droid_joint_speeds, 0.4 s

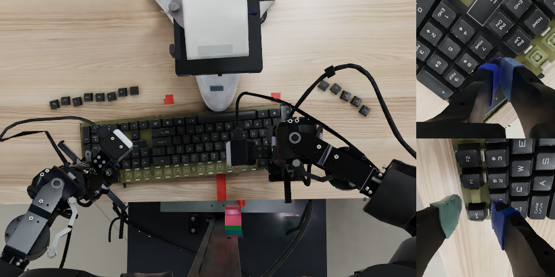R joints 27 39 -68 99 36 32 -69, 164 -110 57, -10 0 -100, 100 1 -10, 25. L joints 19 -50 18 102 -26 -17 43, 154 211 40, 19 -19 -96, -71 -70 -1, 0. Camera 147 -7 853, 7 4 -100, -1 -100 -4

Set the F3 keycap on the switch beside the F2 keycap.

[-0.07, 0.41, 0.13, 0.01, -0.02, -0.40, 0.33, 0.74, 0.00, 0.00, 0.00, 0.00, 0.00, 0.00, 0.00, 1.00]
